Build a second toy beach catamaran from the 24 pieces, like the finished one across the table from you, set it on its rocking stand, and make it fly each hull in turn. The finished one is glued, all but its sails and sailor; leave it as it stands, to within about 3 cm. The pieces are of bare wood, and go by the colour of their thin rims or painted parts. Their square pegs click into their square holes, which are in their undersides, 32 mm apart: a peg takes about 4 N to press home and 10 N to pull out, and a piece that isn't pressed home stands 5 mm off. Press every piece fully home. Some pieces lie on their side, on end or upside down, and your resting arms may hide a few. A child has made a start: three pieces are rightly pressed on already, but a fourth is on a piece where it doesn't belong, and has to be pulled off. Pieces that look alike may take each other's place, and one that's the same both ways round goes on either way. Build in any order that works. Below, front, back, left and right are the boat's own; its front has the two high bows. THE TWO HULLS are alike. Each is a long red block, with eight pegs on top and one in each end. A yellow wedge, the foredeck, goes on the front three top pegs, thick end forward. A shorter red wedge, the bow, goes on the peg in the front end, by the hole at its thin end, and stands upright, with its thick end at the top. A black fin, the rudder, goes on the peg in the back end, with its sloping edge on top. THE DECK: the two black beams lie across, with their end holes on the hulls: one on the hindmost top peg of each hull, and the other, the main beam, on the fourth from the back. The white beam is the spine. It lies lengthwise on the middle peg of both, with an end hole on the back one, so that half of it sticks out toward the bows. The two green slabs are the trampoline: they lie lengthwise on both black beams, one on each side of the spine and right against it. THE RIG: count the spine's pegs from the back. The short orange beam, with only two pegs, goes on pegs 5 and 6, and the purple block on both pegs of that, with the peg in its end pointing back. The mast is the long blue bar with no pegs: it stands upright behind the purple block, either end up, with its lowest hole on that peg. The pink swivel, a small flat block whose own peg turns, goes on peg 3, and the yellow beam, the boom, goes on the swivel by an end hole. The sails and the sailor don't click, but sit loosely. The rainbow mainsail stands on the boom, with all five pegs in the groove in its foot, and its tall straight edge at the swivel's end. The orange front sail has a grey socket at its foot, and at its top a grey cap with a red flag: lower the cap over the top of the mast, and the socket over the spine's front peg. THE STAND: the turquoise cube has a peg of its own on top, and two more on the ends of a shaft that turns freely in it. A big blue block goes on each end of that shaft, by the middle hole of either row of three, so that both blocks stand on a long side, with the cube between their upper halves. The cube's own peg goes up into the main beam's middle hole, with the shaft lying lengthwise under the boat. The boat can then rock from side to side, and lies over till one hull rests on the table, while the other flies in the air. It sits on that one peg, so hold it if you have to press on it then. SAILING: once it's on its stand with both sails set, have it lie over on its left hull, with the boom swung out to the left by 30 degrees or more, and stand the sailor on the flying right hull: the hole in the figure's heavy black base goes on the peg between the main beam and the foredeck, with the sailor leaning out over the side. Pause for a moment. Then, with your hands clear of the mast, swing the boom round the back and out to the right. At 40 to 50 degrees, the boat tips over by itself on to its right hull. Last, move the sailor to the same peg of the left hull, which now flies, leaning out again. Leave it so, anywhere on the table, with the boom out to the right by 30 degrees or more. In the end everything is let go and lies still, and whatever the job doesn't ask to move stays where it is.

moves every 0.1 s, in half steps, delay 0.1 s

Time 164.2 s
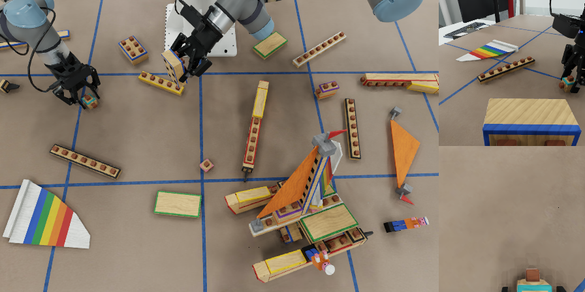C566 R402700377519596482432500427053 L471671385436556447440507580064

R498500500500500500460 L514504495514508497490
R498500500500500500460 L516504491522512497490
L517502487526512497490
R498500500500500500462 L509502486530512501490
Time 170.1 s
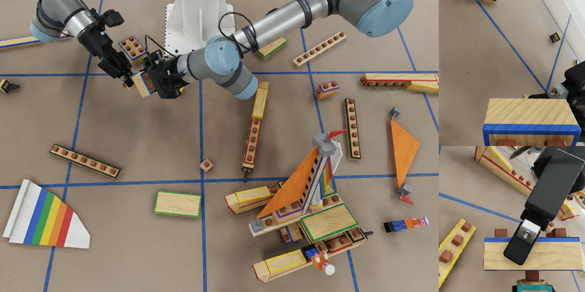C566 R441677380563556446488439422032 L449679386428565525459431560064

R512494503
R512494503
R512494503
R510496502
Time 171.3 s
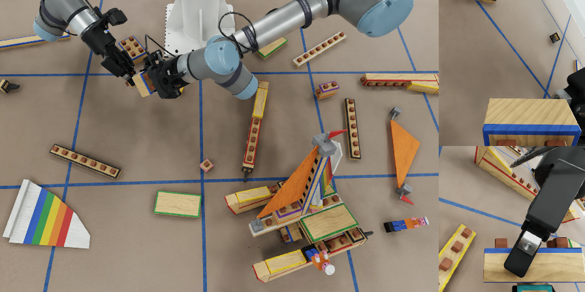C566 R444676381563556446488439422032 L449679386428565525459431560064

R512494503
R510494502
R500500500
R500500500500500500490
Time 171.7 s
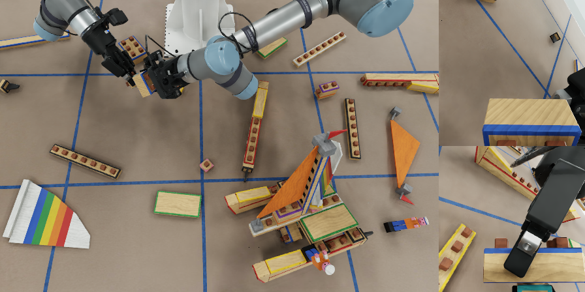C566 R444676381563556446488439422032 L450679386428565525459431560064

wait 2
R500500500500500500540
R500500500500500500540
R500500500500500500540
R500500500500500500540
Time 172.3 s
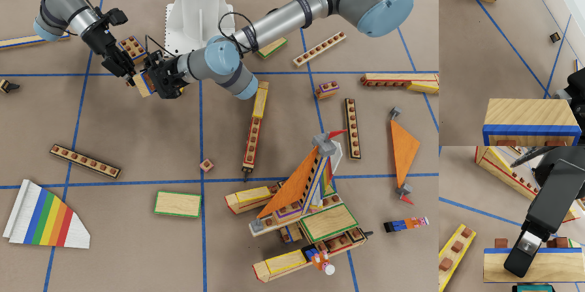C566 R444676381563556446488439422040 L450679386428565525459431560064

R490490509500500500540
R477480519500500500531
R464470538506506502516
R453466556512510507514
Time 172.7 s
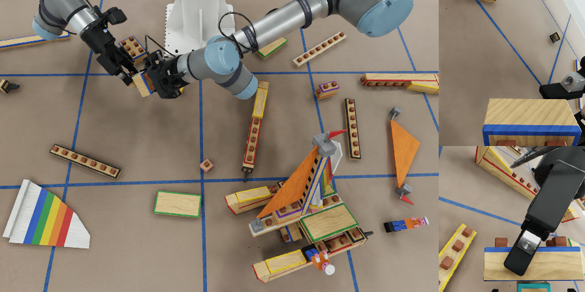C566 R442675382563556446488439422080 L449679386428565525459431560064

R454478572525524515506
R458492582537534522500
R465510592551548529500
R471522601560558533500
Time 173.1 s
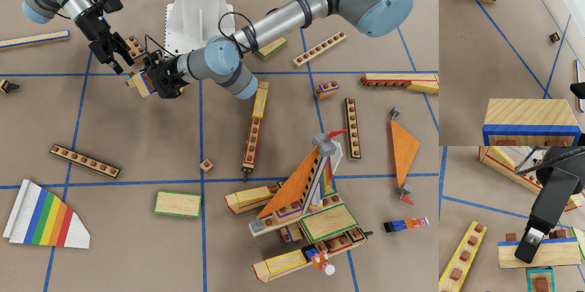C566 R437673391553567447483448417086 L449679386428565525459431560064

R475532611570568539500
R474538619578574544500
R474542631588584550500
R471544643593590555500
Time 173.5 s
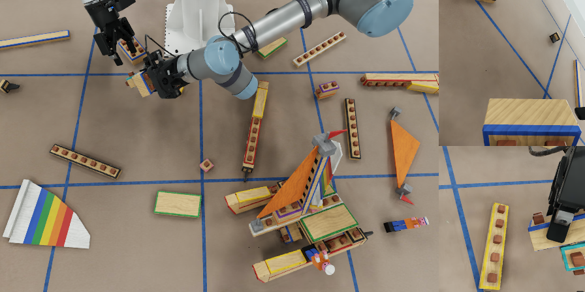C566 R435678404527588460466470411086 L449679386428565525459431560064

R469542641593592555500
R471538637590590552500
R476530621578578546500
R483524605568568539500
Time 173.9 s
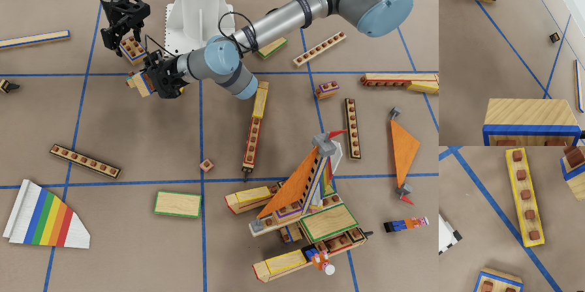C566 R431683421497600493438493422086 L449679386428565525459431560064

R488518580553552531500
R493514560539538524500
R496508538525524515500
R499506522516514509500
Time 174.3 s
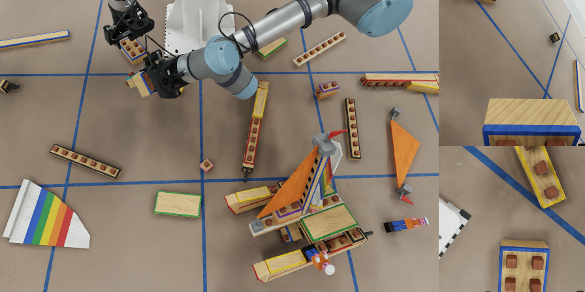C566 R430686430485598516424499435086 L449679386428565525459431560064

R499502512508508504500
R500502506504504502500
hold
hold
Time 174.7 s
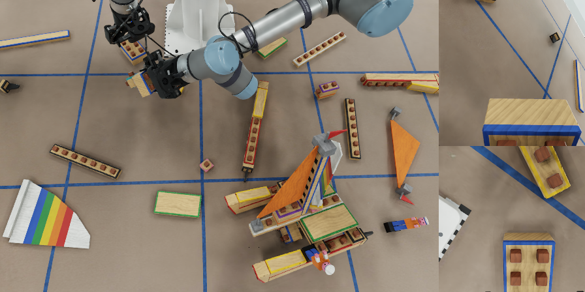C566 R430686432484597520422500438086 L449679386428565525459431560064

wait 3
R502512498
R502526498
R502546498
R502564498
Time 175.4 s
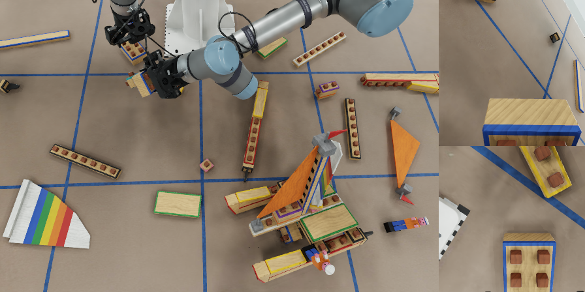C566 R430689432484597520421500438086 L449679386428565525459431560064

R500572502
R496576508
R496566510
R494554510
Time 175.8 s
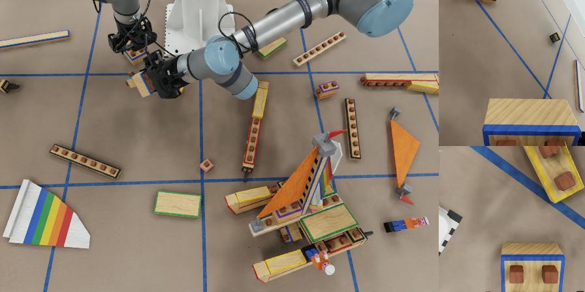C566 R430696432484597520421500438086 L449679386428565525459431560064

R494538508
R496524506
R496514504
R498506502
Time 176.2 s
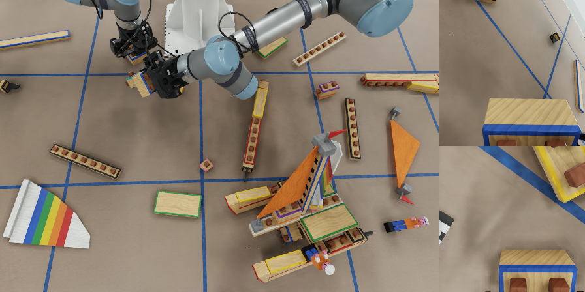C566 R430701433484597520421500438086 L449679386428565525459431560064

R498504502
hold
hold
hold
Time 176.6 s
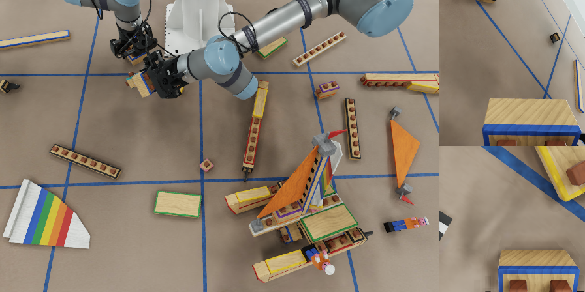C566 R429701433484597520422500438086 L449679386428565525459431560064

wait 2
R500498500500500500460 L504486504494502504490
R500498500500500500460 L510470508490504509490
R500498498500500500460 L517430517473510521490
L525396525460516532490
